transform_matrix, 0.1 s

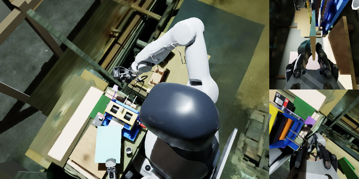R 424 -206 210, 39 39 -83, 59 -80 -10, 0. L 238 256 170, 60 -80 -1, -1 0 -100, 13. Camera 150 125 1337, 15 -27 -95, -87 -50 0
right matrix: 0.709 0.589 0.388 0.424 0.451 -0.802 0.393 -0.206 0.542 -0.103 -0.834 0.210; gripper: 0.000
left matrix: -0.802 -0.013 0.597 0.238 -0.597 -0.002 -0.802 0.256 0.012 -1.000 -0.007 0.170; gripper: 0.013

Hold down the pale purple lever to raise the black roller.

right matrix: 0.501 0.805 0.317 0.445 0.651 -0.592 0.475 -0.168 0.570 -0.032 -0.821 0.204
left matrix: -0.919 -0.006 0.395 0.255 -0.395 -0.001 -0.919 0.253 0.006 -1.000 -0.001 0.169; gripper: 0.000
